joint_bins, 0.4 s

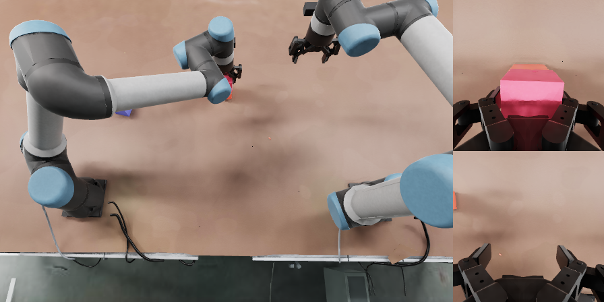R joints -163 -92 101 -99 -90 16, 411 -265 287, 0 0 -100, 2 -100 0, 85. L joints -240 -57 87 -120 -90 -61, 456 15 90, 1 0 -100, 2 -100 0, 65. Camera -158 -18 1060, 32 2 -95, 2 -100 -1

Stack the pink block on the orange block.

128 128 128 128 128 128 254 128 128 128 128 128 128 183
